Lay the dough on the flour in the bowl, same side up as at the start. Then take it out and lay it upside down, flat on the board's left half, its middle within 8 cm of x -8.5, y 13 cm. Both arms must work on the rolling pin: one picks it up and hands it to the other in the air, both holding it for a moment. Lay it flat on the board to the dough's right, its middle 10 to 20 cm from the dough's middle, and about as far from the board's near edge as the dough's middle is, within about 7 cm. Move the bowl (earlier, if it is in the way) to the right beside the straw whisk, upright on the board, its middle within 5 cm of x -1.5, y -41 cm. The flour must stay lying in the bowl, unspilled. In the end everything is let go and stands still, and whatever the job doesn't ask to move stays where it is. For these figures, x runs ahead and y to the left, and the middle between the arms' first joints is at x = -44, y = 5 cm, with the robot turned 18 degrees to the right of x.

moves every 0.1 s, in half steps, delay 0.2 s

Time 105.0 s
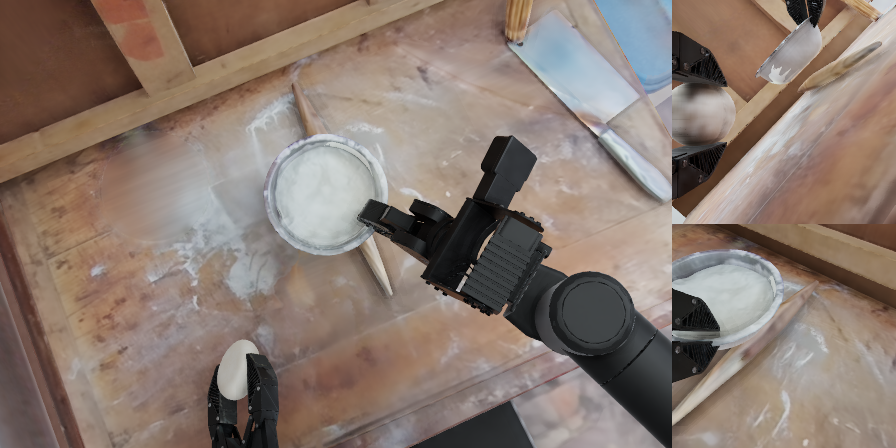C577 R515749307454580540571560463010e602683223 L473751263492520598430569480053e450682156

R541504551500520502491 L471516485483488529490
R541502553501520502491 L469518484482486531490
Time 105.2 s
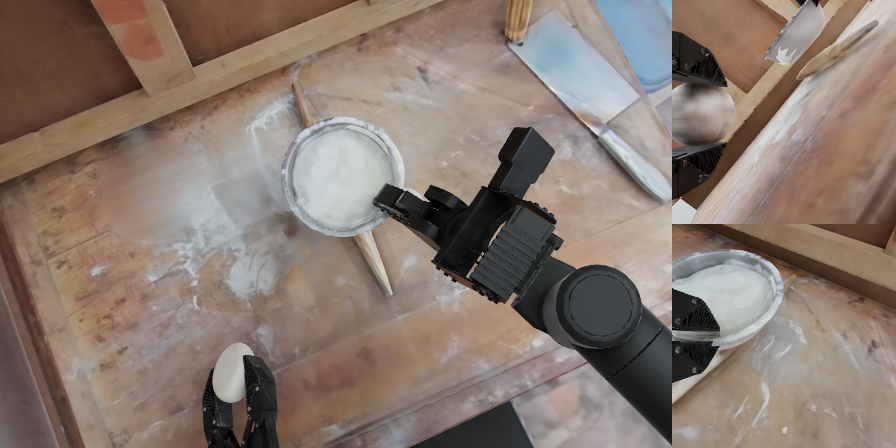C577 R519750312457580543569559458010e603683223 L471752262487524596425561475053e449682156

R543500553501522502491 L470514487482488531490
R543500553502522500491 L469518484482488531490
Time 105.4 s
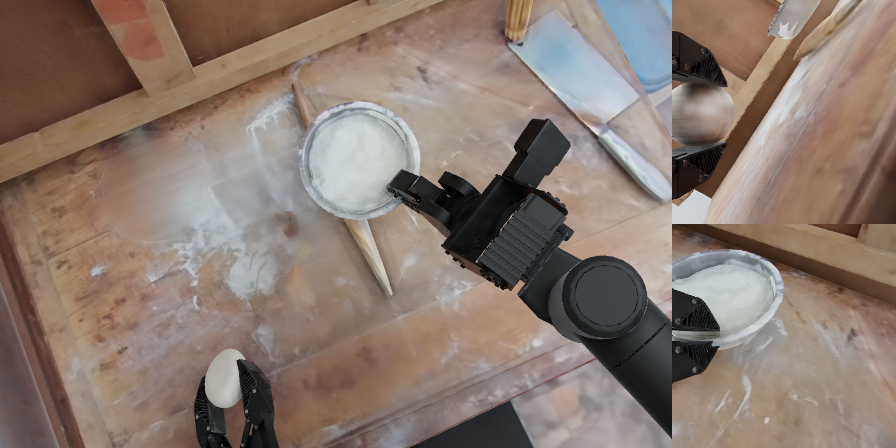C577 R524751317460580545566559454010e602683223 L468754261479528594420551467053e449682156

R541500553502520500491e499500520 L468514486482488531490
R543502553500520502491e503500523 L469518484480486530490
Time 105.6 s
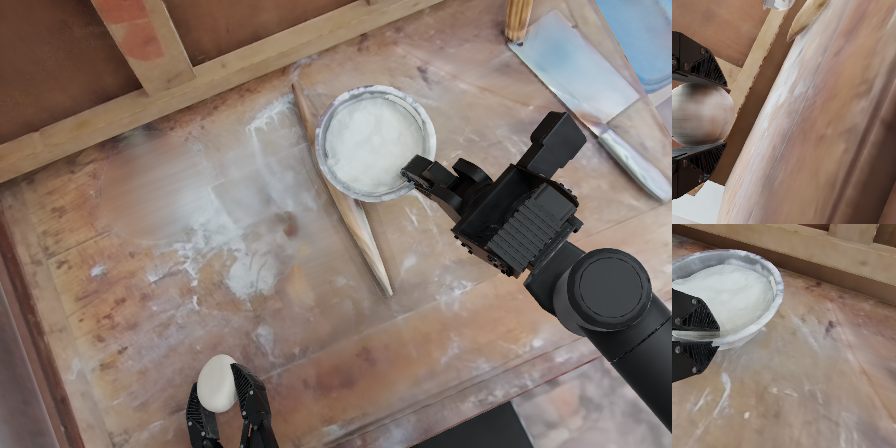C577 R528751322463579548562560449010e601683224 L465755259472531591417539461053e449682156

R545502554502520500491 L468516486482486531490
R544500556502520500491 L472520487483488529490
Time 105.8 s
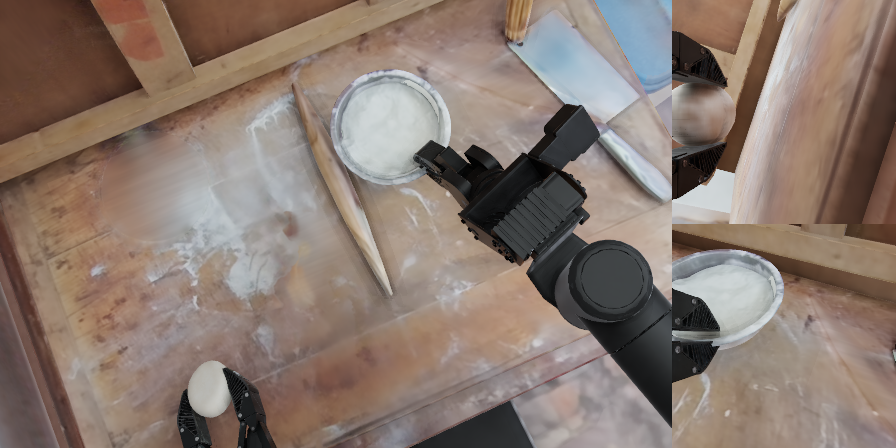C577 R533752326467580551558560445010e601684225 L462757257464533587415526455053e450682156

R541502553501520502491 L472524487483490527490
R539504553501520502491 L479526493489492520490
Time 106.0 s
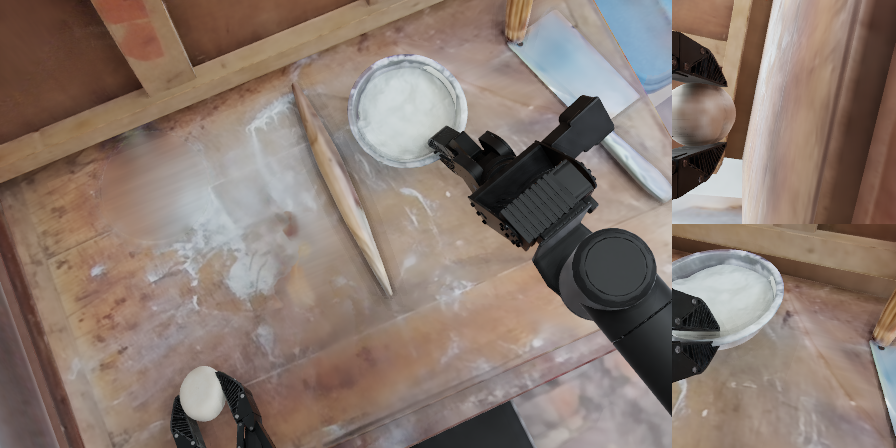C577 R537753331471580553555559441010e600684227 L460759256456534583415514450053e451682156

R538510548502518500491 L484526498495494511490
R521504532502510500491e505496524 L492516500497498505490
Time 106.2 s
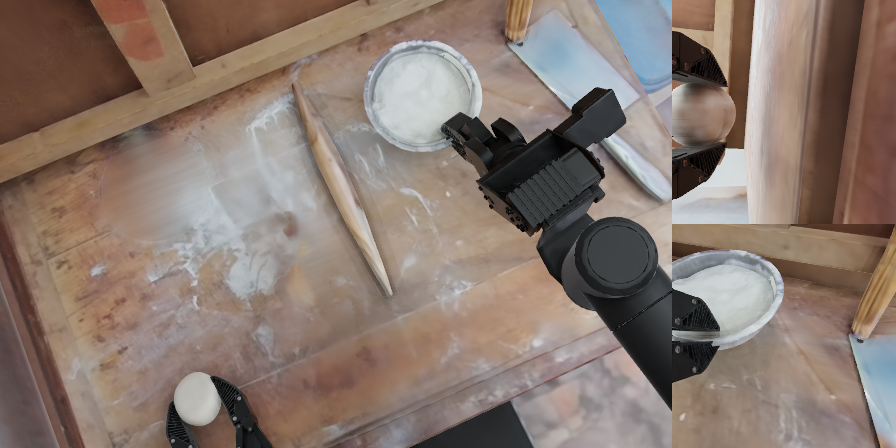C577 R542754336474580555550559437010e599684228 L458761254451535580416504446053e452683157

R514508526502506500491e509494523 L494514501
R515514524502504500491 L494516501
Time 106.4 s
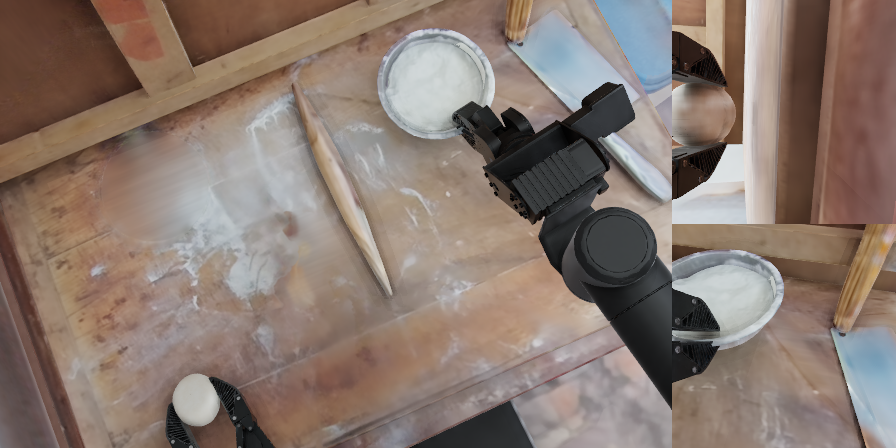C577 R545755339477580556547560435010e598684230 L457764254449534579416501445053e454684159

R514510520 L496512501
R510510517 L494510501
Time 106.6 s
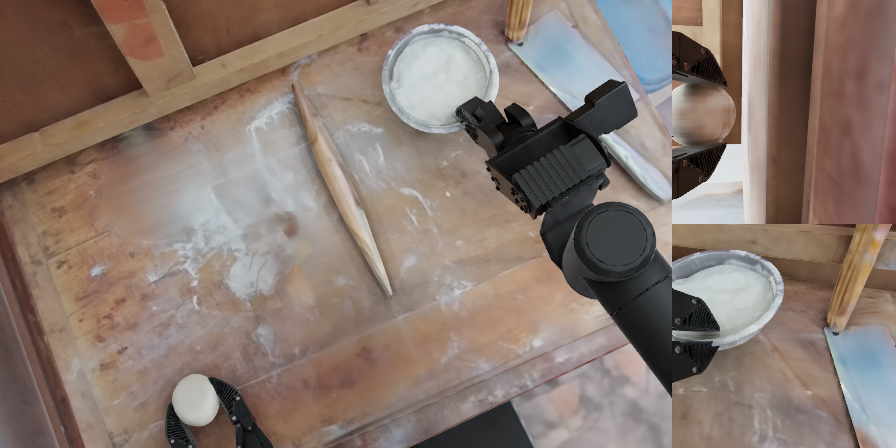C577 R546757341478579557546560434010e599684232 L457765254449534579416500446053e455684159

R508510516 L496510501
R509510514 L496510501
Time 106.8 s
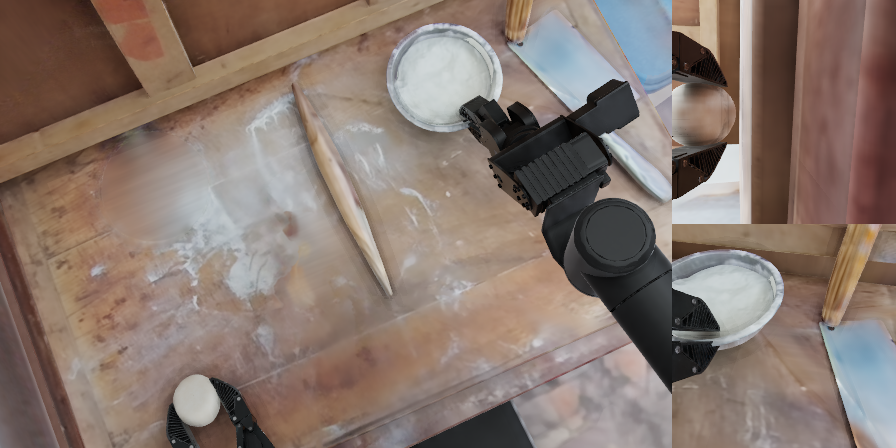C577 R547758342478580557545560434010e599684233 L457766254449535579416500446053e456685160

R505508512 L496504501
R505506512 L494502501
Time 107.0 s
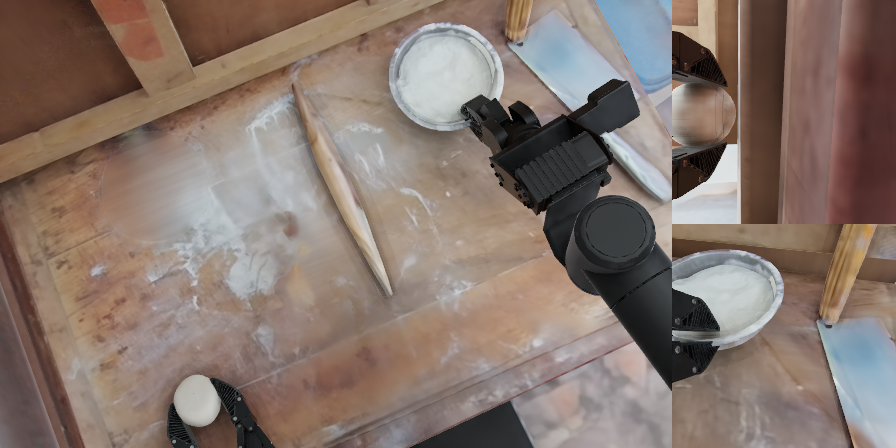C577 R548760343478580557545560434010e598684234 L457767254449534579416500446053e457685161

R503508511 L494502501
R503508511 L496500501
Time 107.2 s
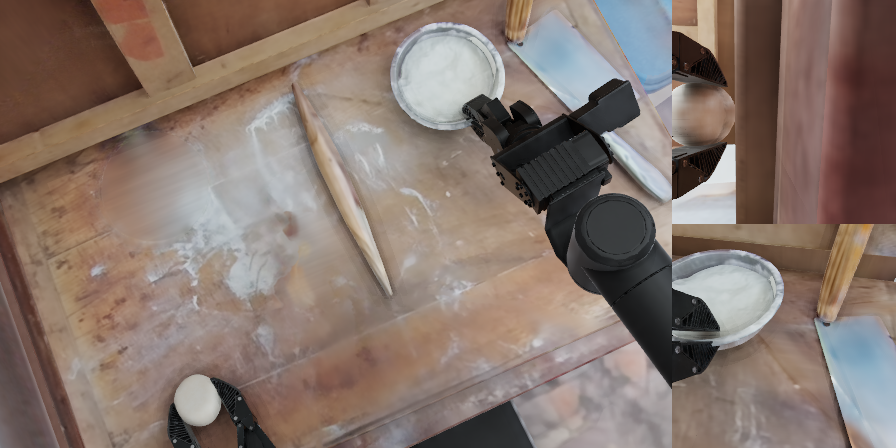C577 R549761344478579557545560434010e598684235 L457768254449534579416500446053e457685161

R505508512e506496516 L496500501
R504502509e509494514 L496500501
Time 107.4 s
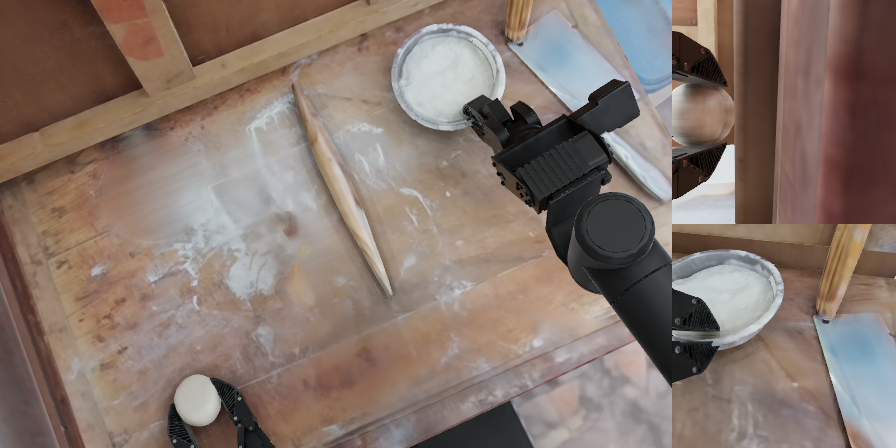C577 R549763344478579557545560434010e598684235 L457768254449534579416500446053e457685161

R505500505
hold
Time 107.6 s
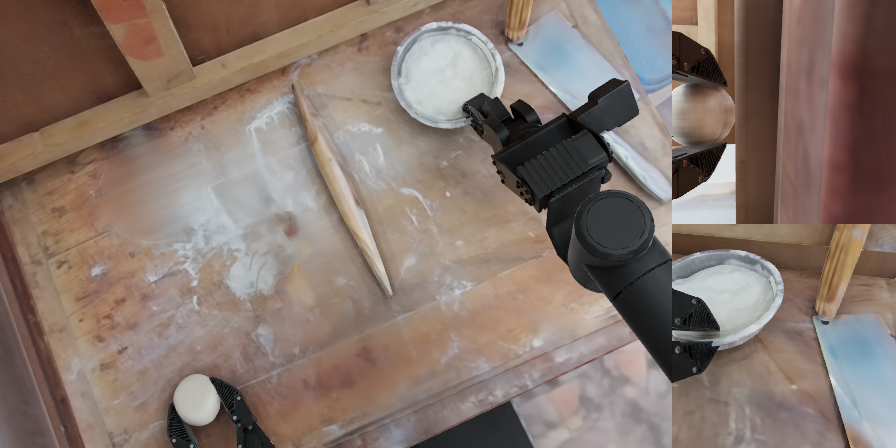C577 R549763345478579557545560434010e598684236 L456768254449534579416500445053e457685161

hold
hold
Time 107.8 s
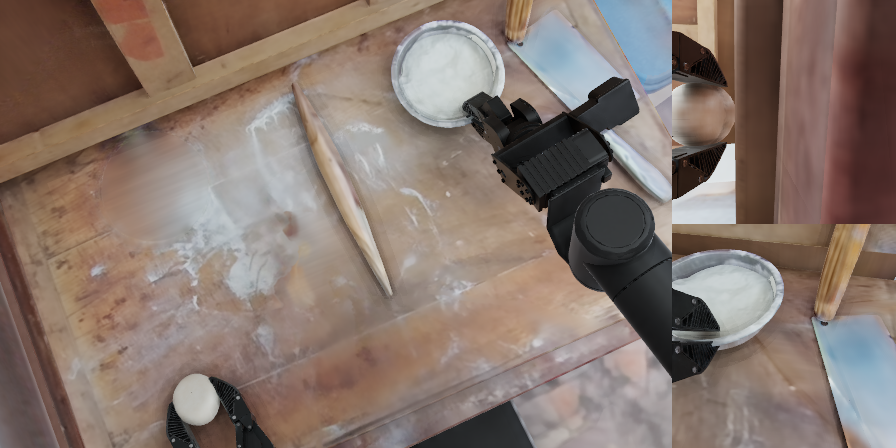C577 R549763345478579557545560434010e599683237 L456768254449534579416500445053e457685161

hold
hold
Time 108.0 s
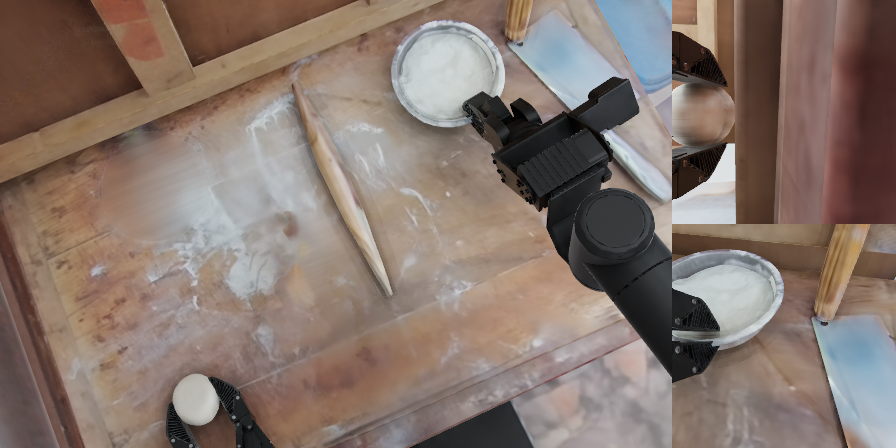C577 R549763345478579557545560434010e599683237 L456768254449534579416500445053e457685161

hold
hold
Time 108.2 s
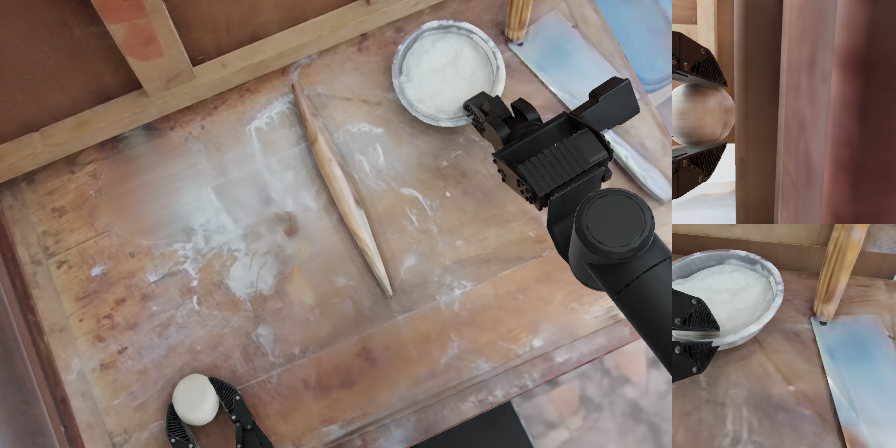C577 R549763346478579557545560434010e599683237 L456768254449534579416500445053e457685161

hold
R500500500500500500540 L500500500500500500527
R500500500500500500540 L500500500500500500527
R505474479500500500535 L500480498500500500523
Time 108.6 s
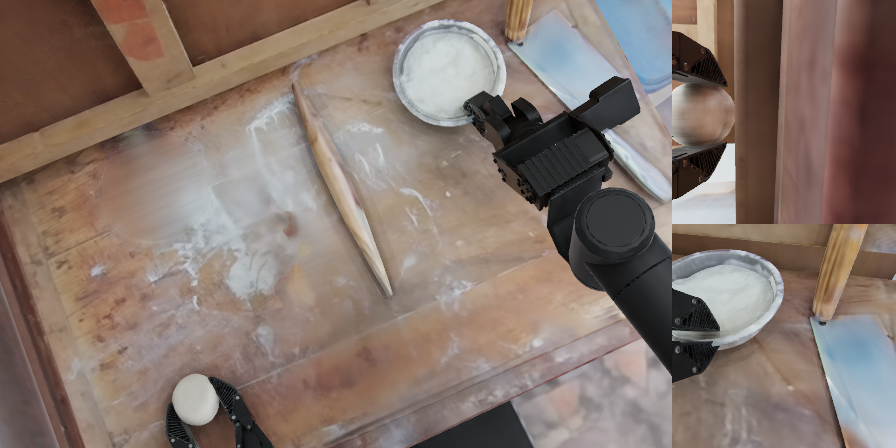C577 R550763346478579557545560434013e599683237 L456768254449534578416500445054e457685161

R512444458500498500516 L500458498500500500510
R502432447504486491506 L507438498506498491500
